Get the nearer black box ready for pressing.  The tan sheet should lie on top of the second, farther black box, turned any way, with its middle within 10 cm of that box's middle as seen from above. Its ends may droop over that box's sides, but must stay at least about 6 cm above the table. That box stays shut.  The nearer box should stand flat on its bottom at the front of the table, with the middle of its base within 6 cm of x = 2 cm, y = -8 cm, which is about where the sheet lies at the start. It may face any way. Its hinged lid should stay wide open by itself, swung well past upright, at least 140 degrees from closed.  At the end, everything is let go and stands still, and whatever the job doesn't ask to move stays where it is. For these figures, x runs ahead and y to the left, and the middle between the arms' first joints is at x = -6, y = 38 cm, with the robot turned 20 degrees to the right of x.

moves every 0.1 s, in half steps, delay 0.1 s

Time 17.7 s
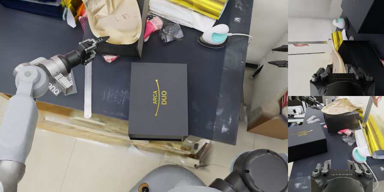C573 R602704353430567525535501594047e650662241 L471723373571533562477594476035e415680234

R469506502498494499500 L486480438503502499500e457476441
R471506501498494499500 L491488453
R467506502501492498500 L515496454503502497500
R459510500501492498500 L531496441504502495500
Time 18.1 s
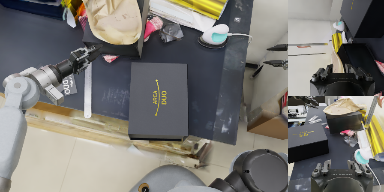C573 R598705354429567523532501595047e651662243 L466720363571531563478595478035e408677224

R451510499498490499500 L531502430502504494500
R452510500498490499500 L537500431502506494500e477492450
R452510502501490498500 L539500432504504495500e479490450
R450510501501490498500 L537502431
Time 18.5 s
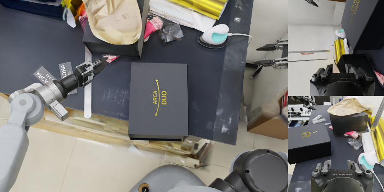C573 R589707354429568518526501597047e651662247 L472720350574527562481596480035e403678214

R468506500500494500500 L526498457503504499500
R470506500500494500500 L529500456502504496500
R462508502500492500500 L527500444502502494500
R451510499498490499500 L535504430504504495500
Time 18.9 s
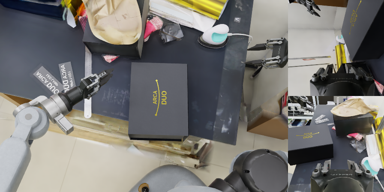C573 R582708354428568515521501598047e651663250 L477720340575525561482597482035e401678206

R470508500498494499500 L526500457
R470506500501494498500 L526500457502502496500
R462508502501492498500 L527498444503502497500
R451510499500490500500 L533504429502504494500
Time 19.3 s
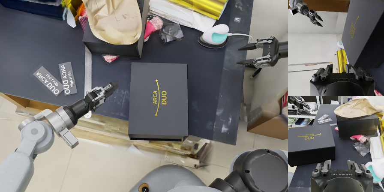C573 R575709354428569511517501599047e652663255 L482721330576522561484598485035e399679198

R468506500500494500500 L525500456
R468506498498494499500 L522500457502502496500e496492472
R461508501500492500500e499512530 L527498446503502497500e496494462
R452510500501490498500e498514536 L533504431503502497500
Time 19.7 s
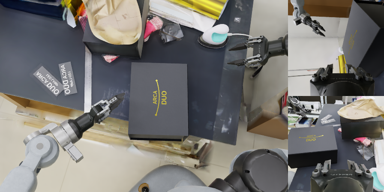C573 R568711355428569508512501599047e652663260 L487722319578519560487598486035e398679190

R470504500500494500500 L525500456
R468504500500492500500 L525500456502502496500
R461508501500492500500 L527498446504502495500
R454508503501490498500 L533504431502504494500
